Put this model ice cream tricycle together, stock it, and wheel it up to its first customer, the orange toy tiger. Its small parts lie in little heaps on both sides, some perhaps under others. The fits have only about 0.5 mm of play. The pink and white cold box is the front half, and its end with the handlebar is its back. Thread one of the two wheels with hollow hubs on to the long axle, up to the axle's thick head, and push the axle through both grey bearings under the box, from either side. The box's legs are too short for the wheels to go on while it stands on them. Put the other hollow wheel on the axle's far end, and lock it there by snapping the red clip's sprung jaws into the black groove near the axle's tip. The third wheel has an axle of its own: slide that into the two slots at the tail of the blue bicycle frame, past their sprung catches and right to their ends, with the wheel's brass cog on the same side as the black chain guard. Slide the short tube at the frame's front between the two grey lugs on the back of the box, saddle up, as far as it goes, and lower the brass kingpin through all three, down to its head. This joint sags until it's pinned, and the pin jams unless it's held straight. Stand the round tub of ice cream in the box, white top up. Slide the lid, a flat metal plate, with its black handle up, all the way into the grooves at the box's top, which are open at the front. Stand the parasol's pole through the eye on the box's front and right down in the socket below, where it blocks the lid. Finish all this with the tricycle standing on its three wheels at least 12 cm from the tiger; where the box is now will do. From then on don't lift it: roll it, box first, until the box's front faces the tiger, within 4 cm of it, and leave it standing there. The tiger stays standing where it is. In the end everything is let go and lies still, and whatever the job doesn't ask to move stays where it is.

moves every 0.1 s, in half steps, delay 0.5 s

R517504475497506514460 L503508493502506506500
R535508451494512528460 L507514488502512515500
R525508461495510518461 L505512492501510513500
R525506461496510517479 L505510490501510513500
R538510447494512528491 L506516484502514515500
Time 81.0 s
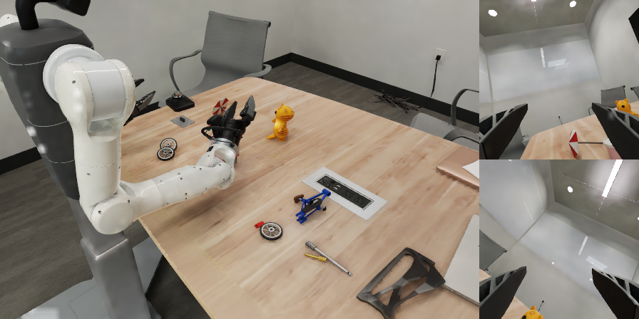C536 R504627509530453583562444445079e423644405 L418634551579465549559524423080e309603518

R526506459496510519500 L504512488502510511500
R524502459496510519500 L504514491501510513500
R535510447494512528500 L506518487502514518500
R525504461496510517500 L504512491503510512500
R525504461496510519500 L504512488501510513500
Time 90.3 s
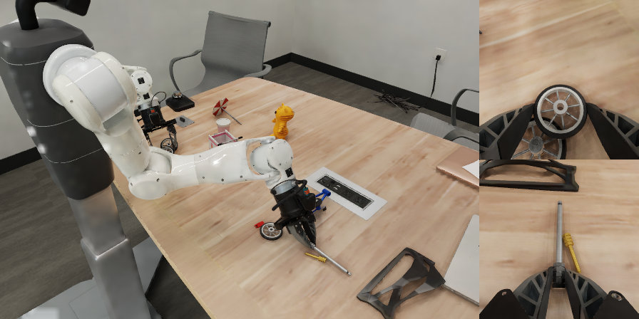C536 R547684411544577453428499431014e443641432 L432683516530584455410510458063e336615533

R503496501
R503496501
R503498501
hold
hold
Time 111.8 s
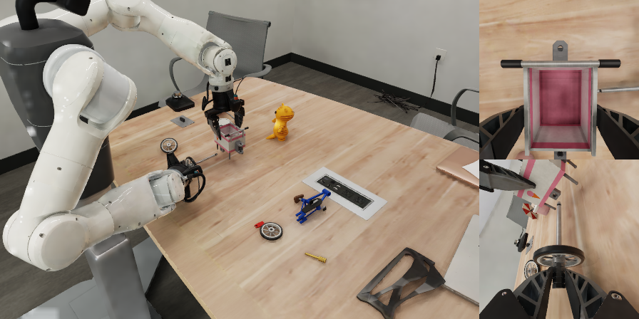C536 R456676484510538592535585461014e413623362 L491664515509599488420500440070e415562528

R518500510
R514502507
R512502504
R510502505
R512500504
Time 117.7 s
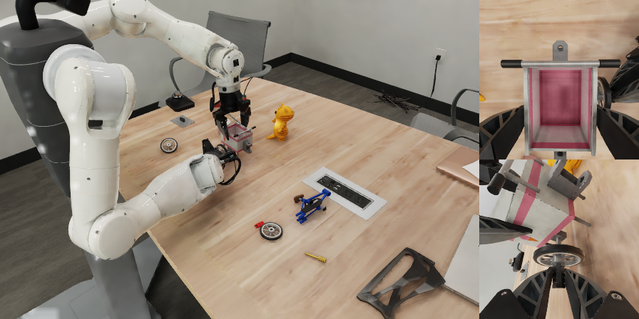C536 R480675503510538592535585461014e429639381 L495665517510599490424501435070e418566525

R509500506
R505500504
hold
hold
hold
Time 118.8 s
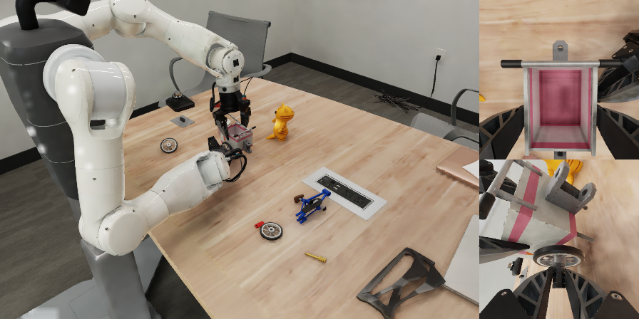C536 R485675506510538592535585461015e433640385 L495665517510599490424501435070e418566525

R498490471497500499540
R497480443497500499540
R499484453499500498540
R510496456490504495521 L499500498500504500490
R521502444480506491509 L496500498500510500490
R528502432477508491500 L492502495500524500490
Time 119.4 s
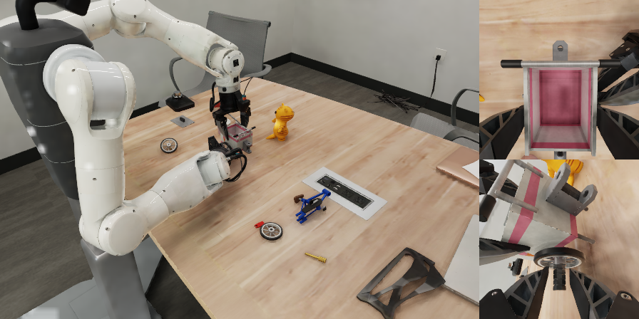C536 R485675505510538592535585461032e432640384 L495665517510599489424501435070e418566525

R528502432477508491500 L491500494499536498490
R526504433477508491500 L490500492500538500490
R527502435476508489500 L490500492500538500490
R526502433476508489500 L490500492500538500490
R527502435477506491500 L490500495502538499490
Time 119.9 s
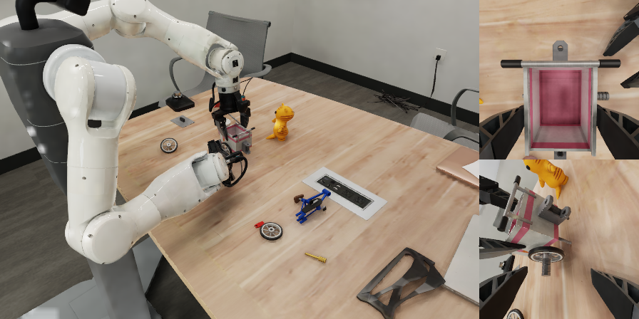C536 R488673492515547587536579451077e429636375 L495665517510599489420501440070e418566525

R528504432477506491500e507476467 L491500494501538497490
R529502434477508491500e511472465 L488502493500538500490
R526504433476508489500 L488502493500538500490
R527502435478508488500 L491500494502540499490
R529502434477508491500 L490500495502538499490
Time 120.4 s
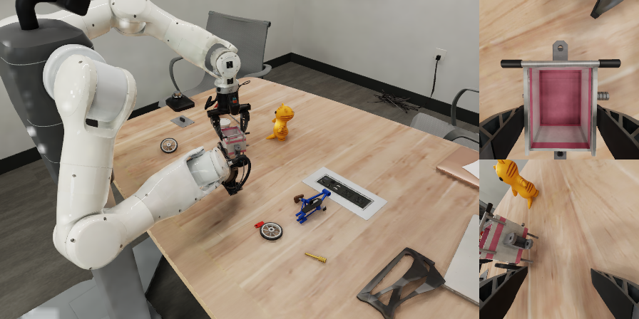C536 R495674475527562574538563433077e427631369 L492666514506599485404501471070e419564524

R529502434477508491500 L488500493500538500490e498506504
R529502434476508489500e512474474 L488500493500538500490e498508504
R526504433475508490500e515472471 L491500489497538499490
R527502435477506491500 L490500492499538498490
R527502435477506491500 L490502492500538500490
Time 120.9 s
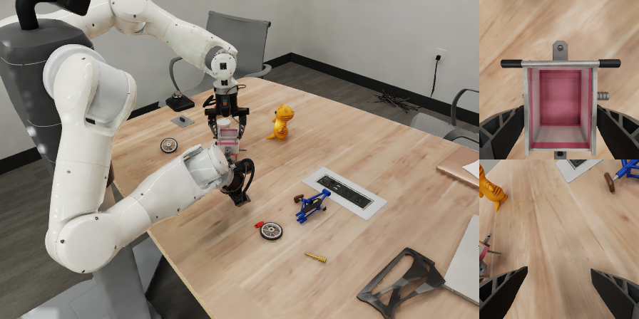C536 R503676457538573557537544418077e428626362 L490666512501599484400502506070e419564524

R528502432476508489500 L490502492500538500490
R525502439477508491500 L491500494502536499490
R516502461487504494500e512482485 L493500497502522499490
R514500470490502495500e516482485 L495500496500518500490
R513504465488504496500 L493500497500522500490
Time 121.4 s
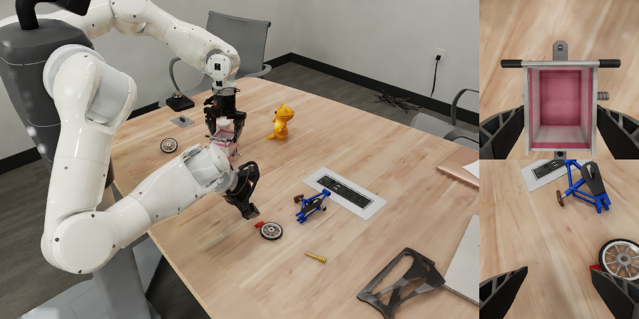C536 R511677440548579537533523408077e429621357 L487666510496599484409503540070e419564524

R513502465488504496500 L496500498500520500490
R512502471491502496500 L496500498500516500490
R509502480492502498500 L499500498502510499490
R504502491 L493500497502520499490
Re510490494 L490500495500534500490
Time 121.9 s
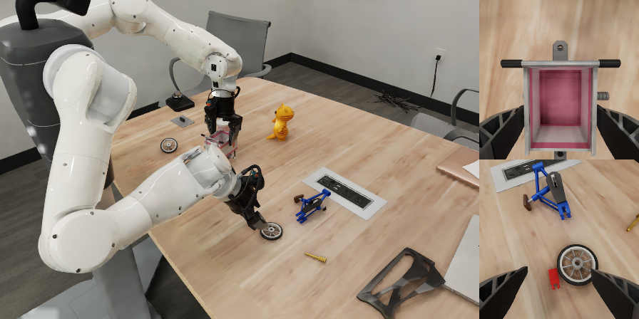C536 R516677428555580523529507405077e431618354 L485667509493599485421504562070e420564523

Re511488491 L491506496500526500490e497510507
L496510498500514500490e495514508
L497506495498508501490
L497504502
L496504505
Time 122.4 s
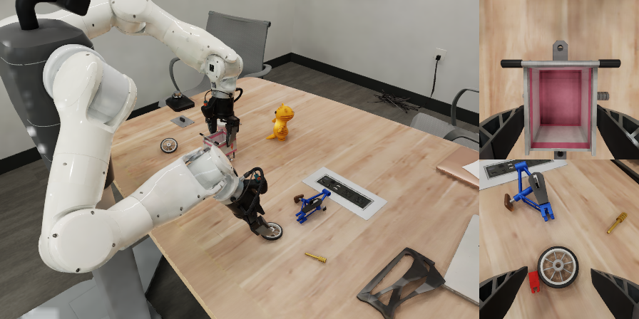C536 R518677423557580516526501404077e431617354 L484667508491599487434504575070e420563522

L493506504
L493504504
L493504504
L495504503
L495504503
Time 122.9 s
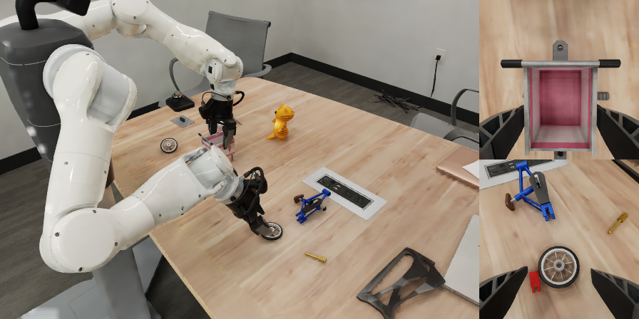C536 R518677423557581516527500404077e433616353 L483668508490599487442504581070e420565523

L495504503
L495504503
L495504503
L495504503
L495504503
L495504503
L495504503
L495504503
L495504503
L495504503
L495504503
R504512500 L495504503
R508524502 L495504503
R513530506 L495504503
R516530506 L495504503
R515528505 L495504503
R513524506 L495504503
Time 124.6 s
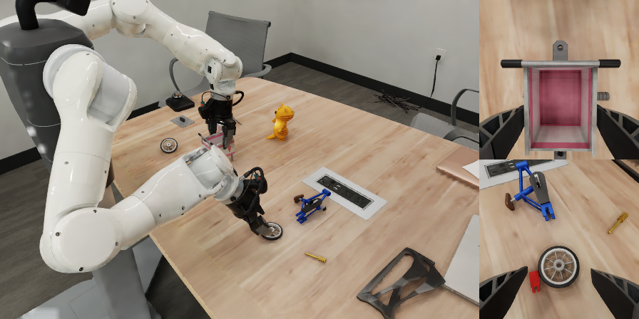C536 R518678423557581516527500404077e433616353 L482668508490599487442505581070e420565523

R508514505 L496504505
R505504504 L496504505
R504502502499498498460 L495504503
R501500502499498498460 L495504503
R500500500500500500460 L495504503
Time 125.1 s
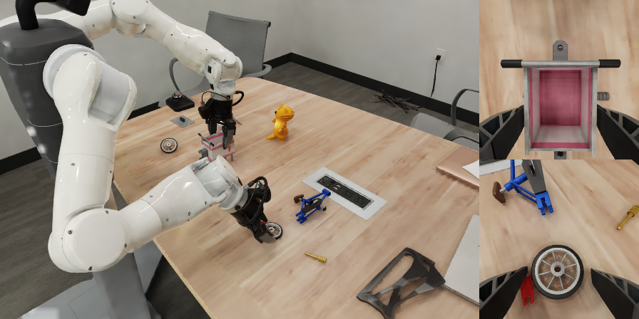C536 R521685423557581516527500404077e436618354 L482668508490599487442505581070e420565523

R500502500500500500460 L495504503
R500500500500500500460 L495504503
R500500500500500500460 L496504505
R500492500 L498504504
R500482500 L498504504
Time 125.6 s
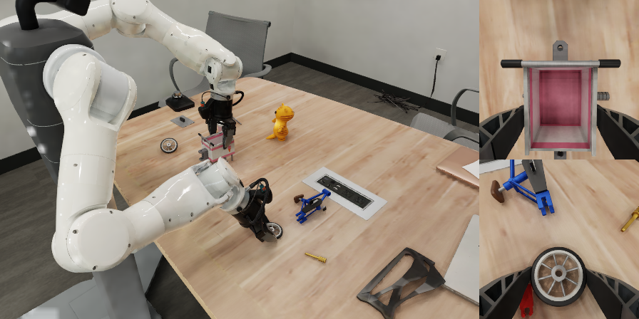C536 R522686424557580516527500404063e437618355 L482668508490599487442505581070e420565523

R501464502 L495504503
R501450502 L495504503
R503466501 L495504503
R503488501 L495504503
L495504503
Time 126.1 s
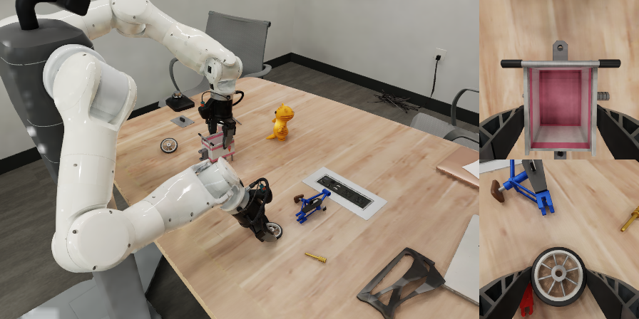C536 R522686424557581516527500404063e437618355 L483668508490599487442505581070e420565523

L495504503
L495504503
L495504503
L495504503
L495504503
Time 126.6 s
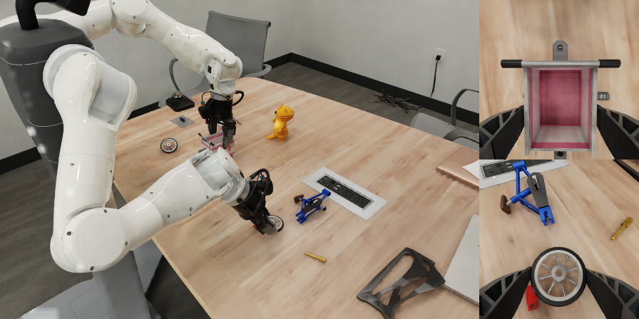C536 R522679424557580516527500404063e437618355 L482668508490599487442505581070e420565523

L495504503
L497504502
L497504502
L495504503
L495504503
R490488521508506512490 L497504502
R481476541516512525490 L498504504
R488464555519514526490 L496504505
R490464554519516526490e548520526 L495504503
R486466556519514526490e561500513 L497504502
R485468550514512526490 L497504502
R485470550516514528490 L495504503
R487468551517514527490e564482507 L495504503
R486472552517514527490e566470496 L495504503
R485476547516514528490 L495504503
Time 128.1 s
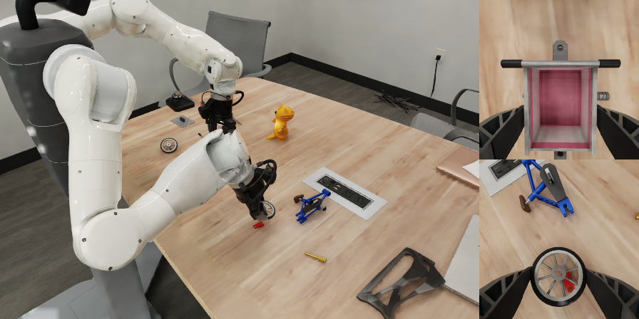C536 R516674434539589522513519403063e442624361 L482668508490599487442505581070e420565523

R482484547516514528490 L497504502
R486486549517516527490e540482507 L497504502
R482496550517516530490e540476500 L495504503
R484504546514514529490 L495504503
R482512550516514528490 L497504502
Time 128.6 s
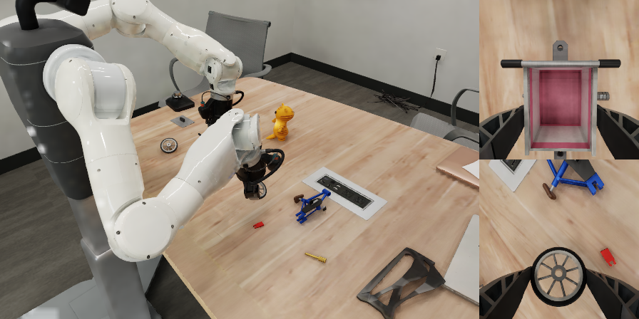C536 R511666448517593533494535406063e456622364 L482668508490599487442505581070e420565523

R483516551518514529490e516498511 L497504502
R480522551517514530490e517496508 L495504503
R485528543514516529490 L495504503
R480528551517516530490 L497504502
R482528550517516530490 L497504502
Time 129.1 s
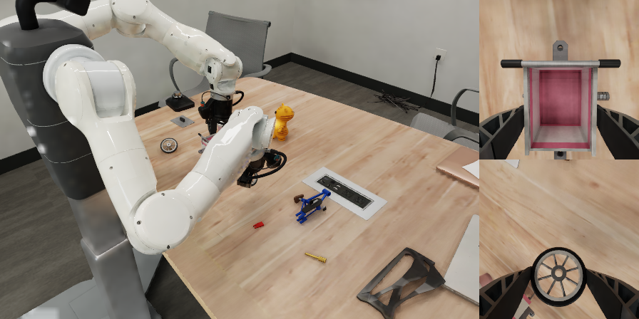C536 R506664459499589545473543414063e463621367 L482668508490599487442505581070e420565523

R482526550517514530490 L495504503
R482528550517514530490 L495504503
R482526547516514528490 L497504502
R485522540513512525490 L497504502
R490516533510510520490e474530538 L495504503
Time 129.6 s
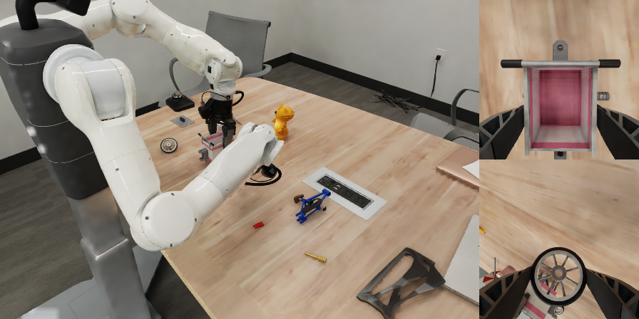C536 R500670474482577562448546428063e463625373 L482668508490599487442505581070e420565523

R490510525505506511490e475526535 L495504503
R491504520 L497504502
R494500516 L497504502
R494500516501500502490 L495504503
R494500516e487512518 L495504503
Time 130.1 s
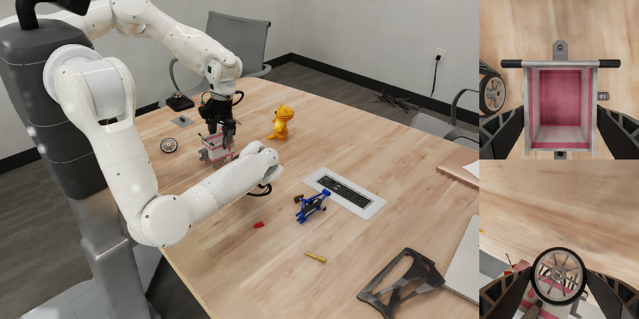C536 R495676486473562574429540441063e459633381 L482668508490599487442505581070e420565523

R493502514e486512519 L497504502
R494502513501502502490 L498504504
R498500511 L495504503
R500500507 L495504503
L497504502
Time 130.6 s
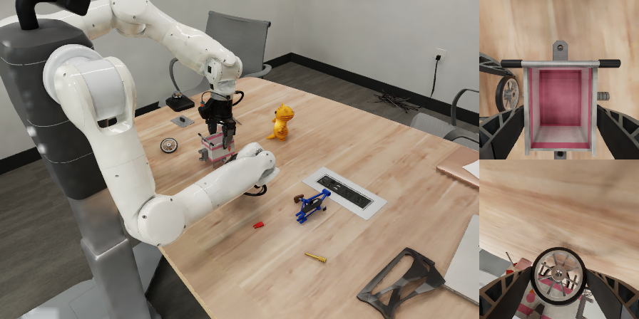C536 R492677490472559576427538443063e455636387 L482668508490599487442505581070e420565523

L497504502
L495504503
L495504503
L497504502
L497504502
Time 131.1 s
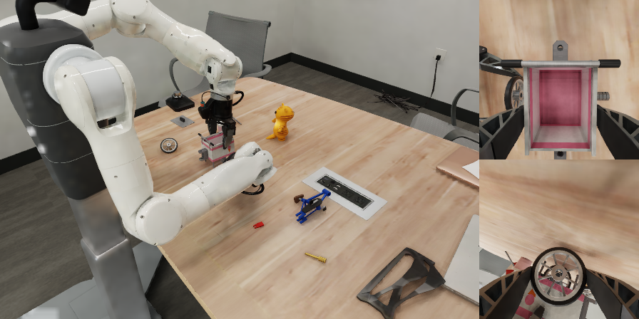C536 R491677493472558576426537444063e453638389 L482668508490599487442505581070e420565523

L497504502
L497504502
L495504503
L495504503
L497504502
L498504504
R499498498 L498504504
R497496499 L495504503
R496498500 L495504503
R496500500 L495504503
R497502502 L497504502
R495500503 L497504502
R497502502 L495504503
L495504503
R496500500 L497504502
R494496499 L497504502
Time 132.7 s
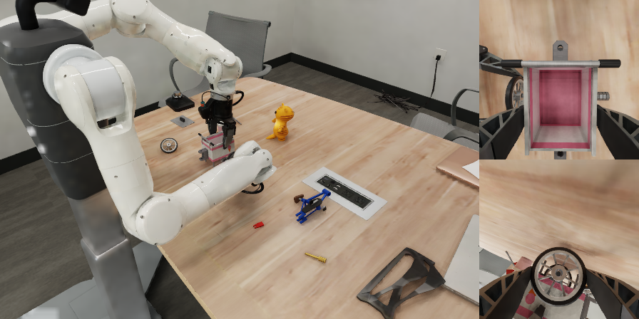C536 R491677493472559576426537444063e453638389 L482668508490599487442505581070e420565523

R498498501 L495504503
R501500502 L495504503
R498500504 L497504502
R494500506 L497504502
R495502503 L497504502
L497504502
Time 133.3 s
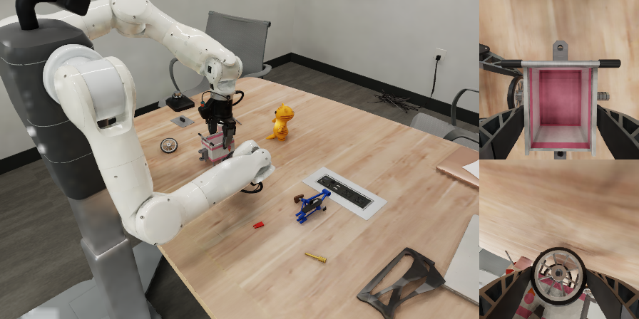C536 R490677494472559576426538444063e453638389 L482668508490599487442505581070e420565523

L497504502
L497504502
L497504502
L497504502
L497504502
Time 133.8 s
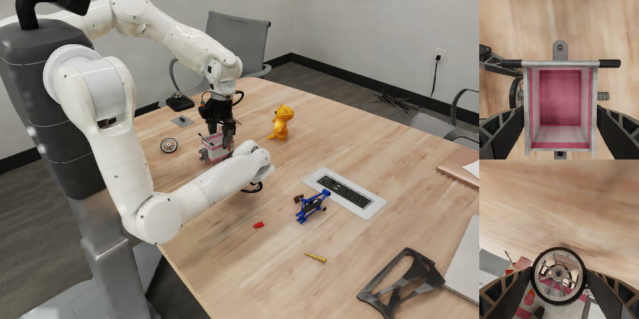C536 R490677494472559576426537444063e453638390 L482668508490599487442505581070e420565523

L497504502
L497504502
L497504502
L497504502
L497504502
L497504502
R496500505 L497504502
R491500513 L497504502
R488500515 L497504502
R490500514 L497504502
R493500512 L497504502
R493500512 L497504502
R493500512 L497504502
R493500512 L497504502
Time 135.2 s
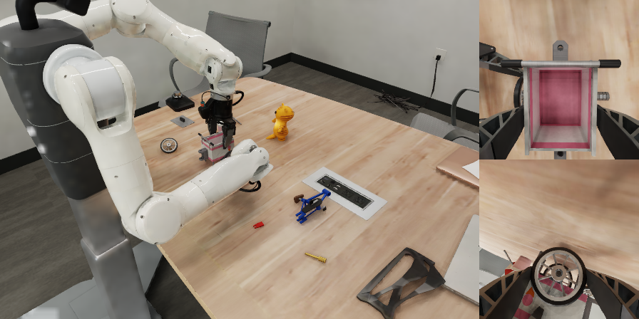C536 R488677496472559576426537444063e453639390 L482668508490599487442505581070e420565523

R497500507 L497504502
L497504502
L497504502
L497504502
L497504502
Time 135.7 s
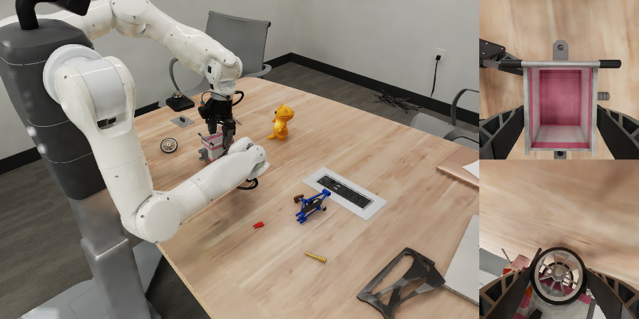C536 R486677498472559576426537444063e452639392 L482668508490599487442505581070e420565523

L497504502
L498504501
L497504499
L497504499
L497504499
L497504499
L498504501
L497504499
R500500500500500500517 L497504499
R500500500500500500517 L497504499
R500500500500500500514 L497504499
L497504499
L497504499
L497504499
L497504499
